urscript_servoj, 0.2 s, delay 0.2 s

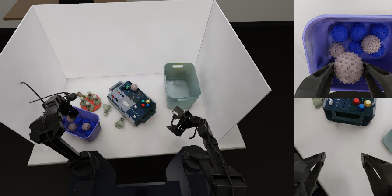R joints -6 -44 69 45 49 -84, 198 -192 200, 39 51 -77, 79 -61 0, 70. L joints 26 2 32 -1 56 48, 289 431 158, 0 0 -100, -41 -91 0, 46. Camera -186 -22 1054, 55 -3 -83, -6 -100 0
servoj([-0.1100, -0.7661, 1.2024, 0.7789, 0.8604, -1.4656]) # right
rq_move(3) # right
servoj([0.4614, 0.0320, 0.5540, -0.0103, 0.9734, 0.8386]) # left
rq_move(87) # left

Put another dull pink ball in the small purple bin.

rq_move(1) # right
servoj([0.4597, 0.2060, 0.6317, -0.0083, 0.7279, 0.8372]) # left
rq_move(138) # left
